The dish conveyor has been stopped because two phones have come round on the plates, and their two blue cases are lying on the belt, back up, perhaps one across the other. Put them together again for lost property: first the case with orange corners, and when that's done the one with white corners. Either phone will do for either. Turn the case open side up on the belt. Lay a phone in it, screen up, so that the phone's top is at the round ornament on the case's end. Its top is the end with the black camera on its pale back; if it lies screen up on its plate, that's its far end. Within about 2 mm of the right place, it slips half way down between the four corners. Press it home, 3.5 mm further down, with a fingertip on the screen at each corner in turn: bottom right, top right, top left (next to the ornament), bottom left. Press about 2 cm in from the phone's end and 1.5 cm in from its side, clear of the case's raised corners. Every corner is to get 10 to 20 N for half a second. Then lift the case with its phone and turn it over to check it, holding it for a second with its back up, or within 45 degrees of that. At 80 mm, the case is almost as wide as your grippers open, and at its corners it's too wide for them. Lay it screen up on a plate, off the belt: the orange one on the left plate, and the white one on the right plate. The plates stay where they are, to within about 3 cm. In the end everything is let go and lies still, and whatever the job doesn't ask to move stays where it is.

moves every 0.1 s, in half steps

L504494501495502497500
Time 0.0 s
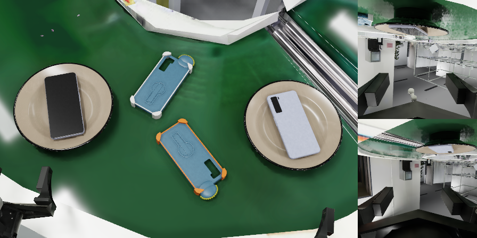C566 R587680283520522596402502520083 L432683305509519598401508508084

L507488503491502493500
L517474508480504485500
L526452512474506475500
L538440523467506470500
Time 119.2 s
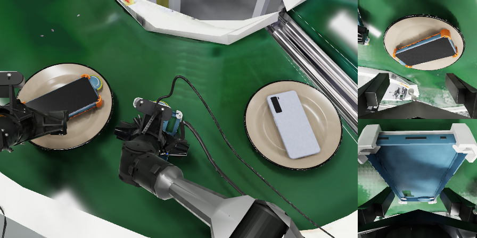C566 R496714337515581556404497529079 L440675329514580558401513507083

R505474520515492492490 L472488530525506523500
R505476518511492492490 L470486531525506523500
R502480514509494495490 L474486530523506521500
R501482510506496497490 L480486531521504517500
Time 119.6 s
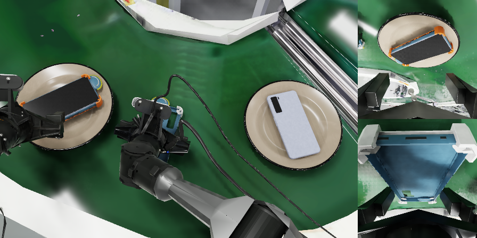C566 R496713339516578561404499526079 L438675329511578561401507510083

R501486506 L482486531518504514500
R500490502 L484486529516502514500
R500494502 L484486529516502514500
L486486528516502512500
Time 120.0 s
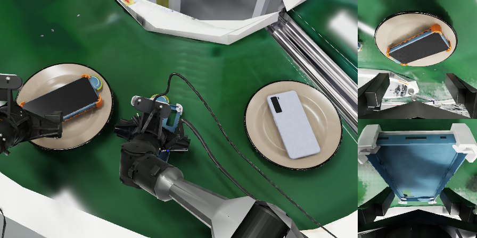C566 R496712339515577562403499526079 L436675330510577563401504511083

L490486526516502510500
L495490521511502506500
L496494515508500503500
L499496510
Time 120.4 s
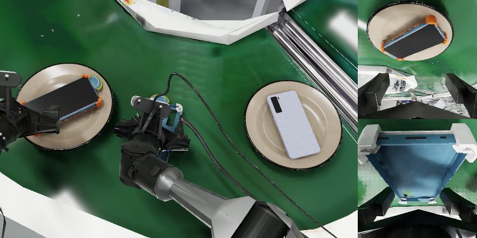C566 R496712339515577562403499525079 L435674332508574567401500511083

L501498504
hold
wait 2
R502508500
R502516500
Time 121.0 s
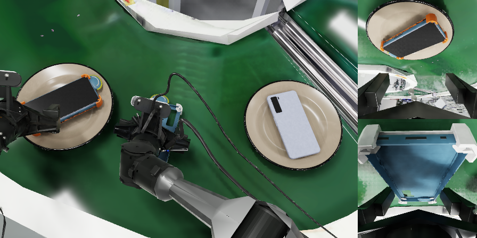C566 R496712339515577562403499525079 L435674333508574567401500511083

R502530500
R502540500500502498490
R502542500
R504542497
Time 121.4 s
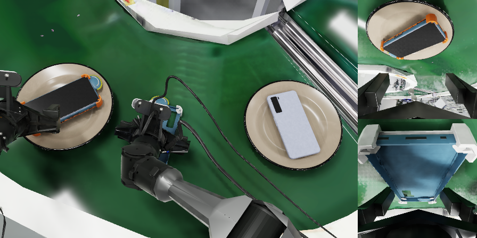C566 R496715339515577562403499525079 L435674333508574567401500511083

R504530497
R502520498
R501514496
R499510496498502500490
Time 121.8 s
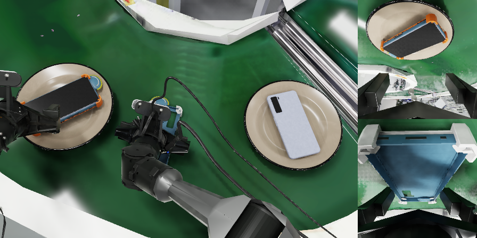C566 R496716340515577563403499525079 L435674333508574567401500511083

R499510496498502500514
R499510496498502500506
R499510496
R499510496
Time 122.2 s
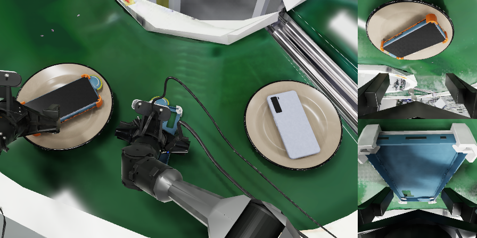C566 R496716340515577563403499525083 L435674333508574567401500511083

R499510496
R499510496
R499510496
R500510498
R500498498
R500484498500500502500
R500468498
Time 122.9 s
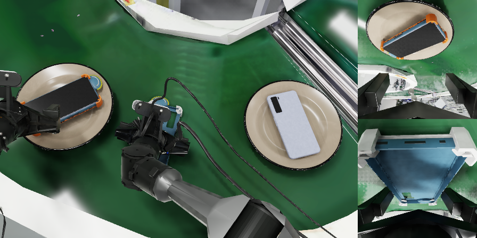C566 R496716339515577562403498526083 L435674333508574567401500511083

R500454500
R510432501502498500500
R522414501500496498500
R550428499498492498500
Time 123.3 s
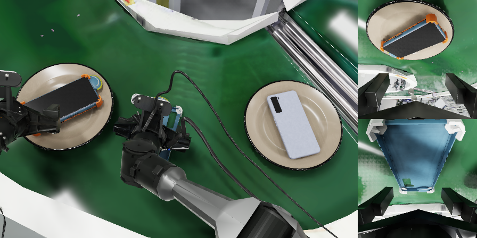C566 R497707339513577562403497524083 L435674333508574567401500511083

R577450499495488497500
R585474498495486497500
R583490500495484497500
R579494499496482499500
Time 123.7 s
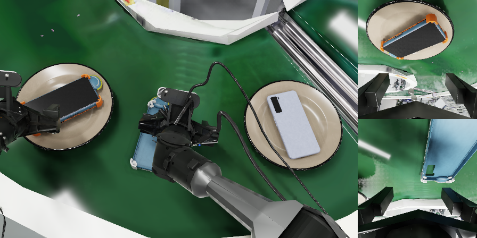C566 R511702338512579560402500519083 L435674333508574567401500511083

R581496498496480499500
R559496500496482501500
R559498502496482501500
R563500499494482501500
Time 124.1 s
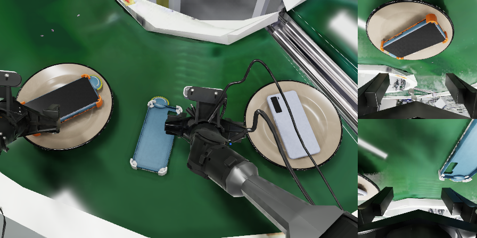C566 R523700338507580559401502510083 L435674333508574567401500511083

R574502497494480501500
R556502498496484503500
R554502498496484503500
R558502498495482505500
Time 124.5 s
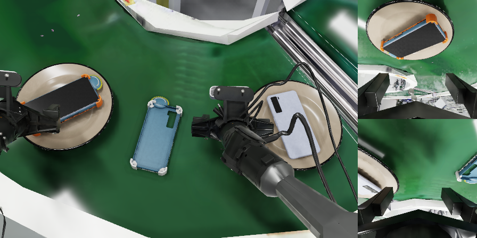C566 R536699338504582557400503503083 L435674333508574567401500511083

R557504500495482505500
R561504501497482505500
R561502501497482505500
R561500503499482506500
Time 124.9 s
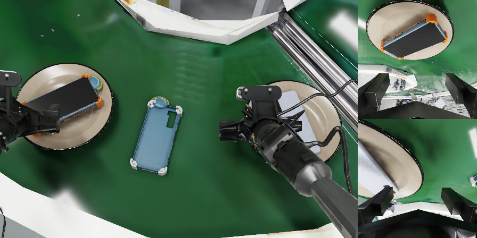C566 R548699337501584554400504495083 L435674333508574567401500511083

R559500506499484506500
R560498510501484506500
R560498511501486506500
R556506512503488506500
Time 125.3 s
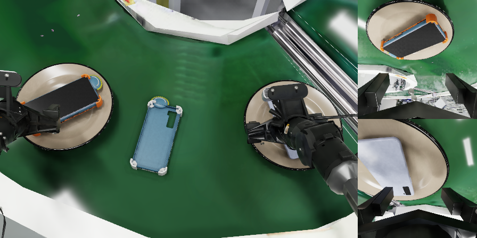C566 R561698336495587550401504484083 L435674333508574567401500511083

R550514509501490508500
R540518508501492508500
R530516512503496508500
R524516513503500506500
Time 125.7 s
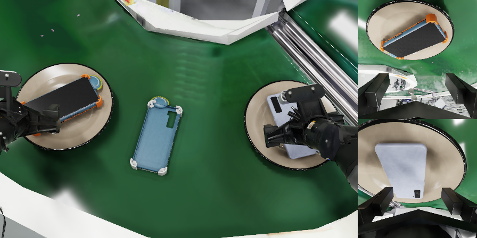C566 R568699335491587548403503476083 L435674333508574567401500511083

R520518513503502506500
R518520512501504506500
R516522512501504508500
R516524512499506508500
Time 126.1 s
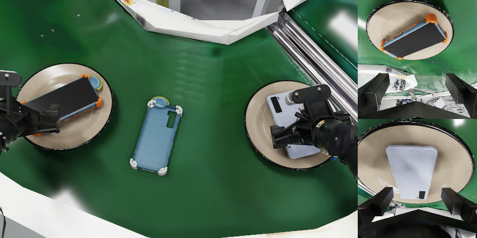C566 R571699335490587548404504474083 L435674333508574567401500511083

R516524512499506508500
R512522510499506508500
R508518511501506508500
R504516514501508508500
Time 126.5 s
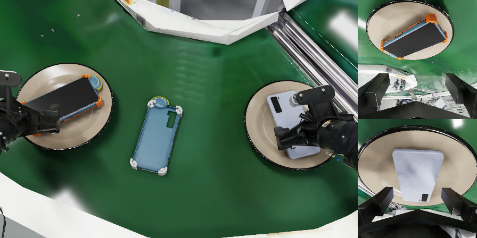C566 R573700335489588547404503472083 L435674333508574567401500511083

R502516514501508508500
R500516512501510508500
R500514514501510508500
R500514514501510508500
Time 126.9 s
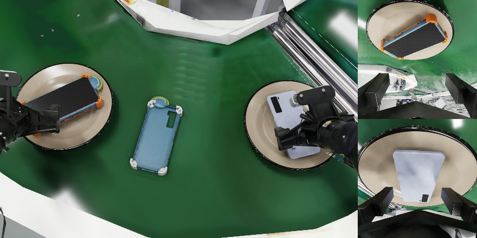C566 R574700335489588547404503472083 L435674333508574567401500511083

R500514514503510508500
R500508512503508508500
R502502512505506505500
R501502506
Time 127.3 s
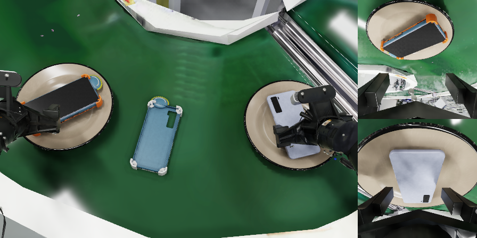C566 R574702337488587548403500476083 L435674333508574567401500511083

hold
hold
hold
hold
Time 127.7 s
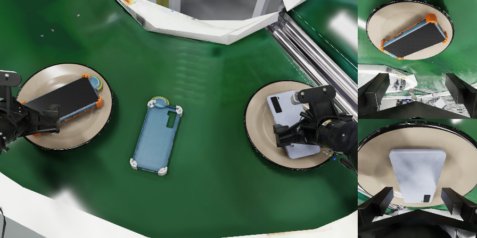C566 R574702337488587548403500476083 L435674333508574567401500511083

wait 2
R500504500
R500510500
R500514500
R500518500
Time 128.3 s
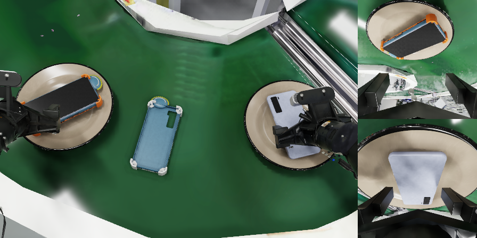C566 R574704337488587548403500476083 L435674333508574567401500511083

R500518500
R500518500
R500516500
R498512502
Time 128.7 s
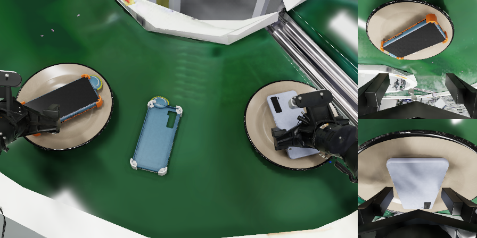C566 R574707337488587549403500476083 L435674333508574567401500511083

R498506502
hold
hold
hold
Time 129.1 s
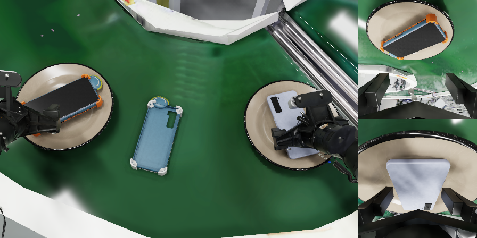C566 R574707337488587549403500476083 L435674333508574567401500511083

R498500498500498500480
R498500498500498500480
R500500498500500500489
R500500498500500500489
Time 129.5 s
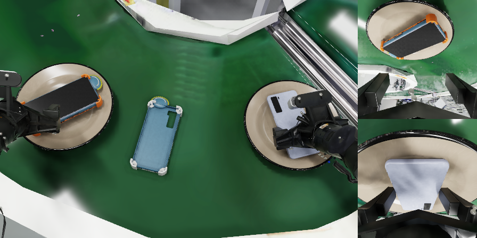C566 R574707337488586549403500476075 L435674333508574567401500511083

R500500498500500500489
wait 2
R500484498 L504502501495498497500
R500468498 L508502501493496493500
R494442499498502502490 L518502497486490484500
R490414501499502504490 L524504497478486475500
R491416507 L522504497481486479500
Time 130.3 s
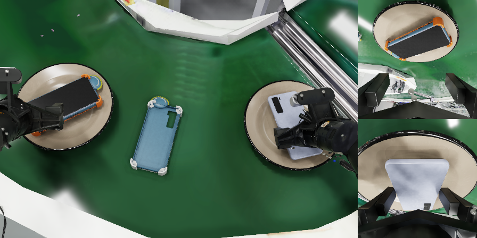C566 R573702335487588545403497477075 L438674333510577563401508506083

R475424508497508510490 L526506496478484475500
R460434504488516516490 L530506496473482470500
R445444500481522525490 L535508493469478464500
R439450499478526527490 L539508490466478462500
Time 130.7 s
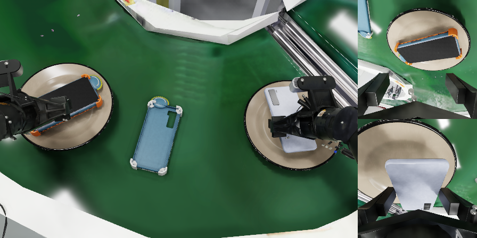C566 R567694335482591539402487487075 L442674332516582555403523494083

R435458497476528530490 L539508490466476462500
R433464498474528530490 L541508488466478462500
R432468494472528530490 L541508488466476460500
R430466494472530532490 L540506486464478461500
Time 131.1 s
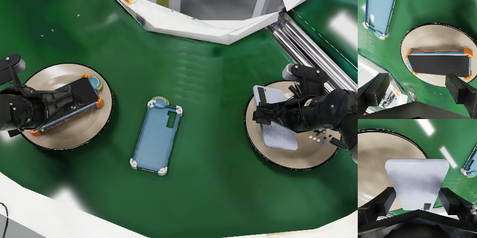C566 R557690334475593528404472506075 L448675332526586545411539478083

R428464492473530534490 L540504486464476461500
R426462493473530534490 L540504484464478461500
R424462491473528534490 L540504482464478459500
R424462489471528535490 L544504482464478459500
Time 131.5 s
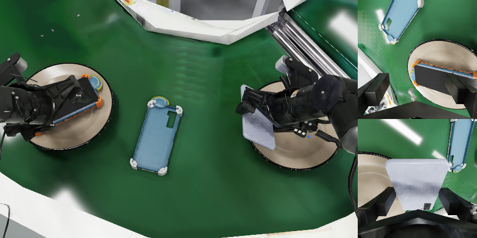C566 R546687333464591519413460528075 L454676332537586536423549460083

R423462487471526537490 L546502481463478457500
R423460485469526537490 L545500479461478457500
R421458485469526537490 L547498479461480457500
R421458483469526537490 L549496477461480457500
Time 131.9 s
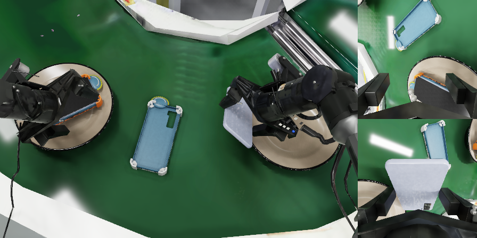C566 R536684332452587512427453550075 L459677331548583529440555442083

R419456483469526539490 L549494477463480455500
R419454481469526539490 L551492476461480453500
R419452481469526539490 L551496472459482453500
R418450480469524539490 L552498468459482451500
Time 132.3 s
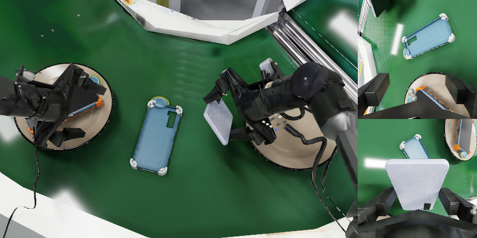C566 R525681331441580508445452569075 L465678331559577525459555428083

R416448480470524541490 L554496468459482451500
R416446480470524541490 L554492468458482449500
R417446482470526543490 L554488470458482449500
R417446482470526543490 L555486472460482449500
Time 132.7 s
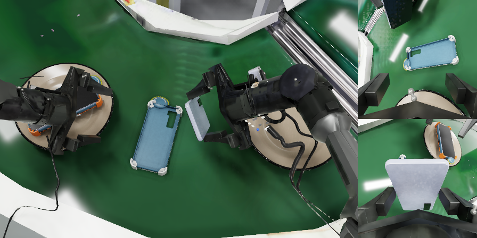C566 R516678330431572507463456582075 L470679330569569522477550416083

R419448481470526543490 L555484474460482447500
R420446481470526543490 L555482476462482447500
R441450484479516533490 L545480477470488458500
R447450483480514531490 L551476478474490459500
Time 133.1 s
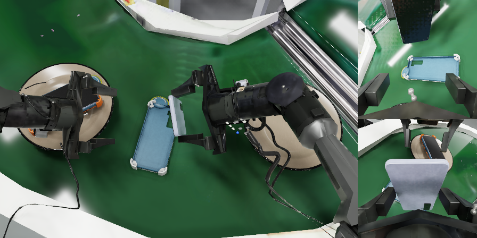C566 R505676329422562510484464592075 L475680330577560524497540408083

R451448483484512529490 L559474475476490461500
R451448481482512529490 L565474472476490459500
R457448482488506526490 L553474474479494465500
R465448483491502523490 L547470475483496468500
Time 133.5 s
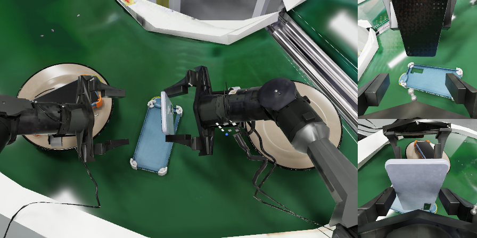C566 R500675329418556513495471596075 L481681330580554528510533406083

R473450484495500519490 L545468475488500471500
R477452483495500519490 L545468475488500473500
R477452483494498517490 L545466473488502473500
R477452481496498517490 L543466474490502473500
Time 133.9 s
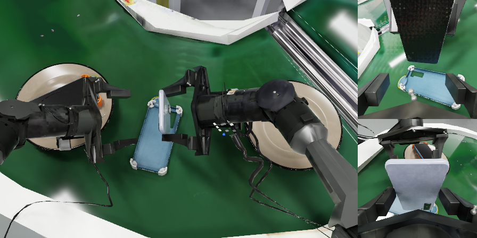C566 R499675329418555514498473596075 L484682331580552530516531406083

R477450481497498519490 L540464472490502473500
R477452483498498516490 L536464472492504475500
R481450482498496516490 L532462473493506477500
R483450482498494516490 L529462474493508479500
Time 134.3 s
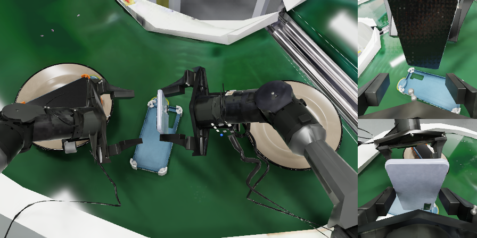C566 R498675329417554515500474597075 L486682331579551533519530406083

R483450480498494514490 L526464472493508479500
R483450480500494514490 L526462472493510477500
R486456484500494512490 L526462472493510477500
R488466488501494510490 L526462472493510477500
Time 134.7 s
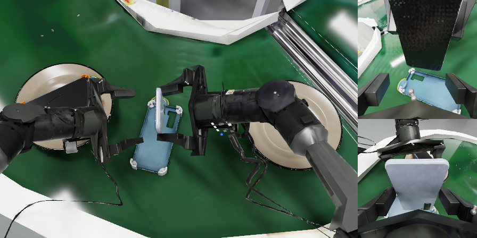C566 R497670328415551513500475597075 L486681331580550533520529407083

R493480491501496506490 L524466470493510481500
R497492496 L520476473496512484500
L515484478496510488500
L512490482497508492500
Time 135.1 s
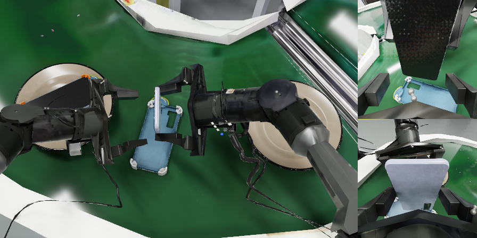C566 R496669327414549513500475597075 L489678328584545530520526405083

L506496489499506496500
L503498495
hold
hold
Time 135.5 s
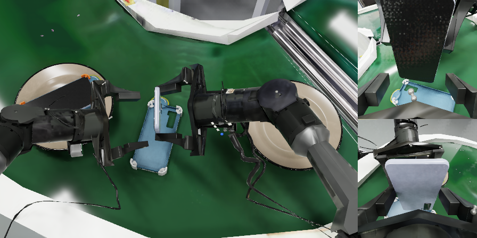C566 R496669327414549513500475597075 L489677327585544528518525405083

hold
hold
L506504501
L512506502
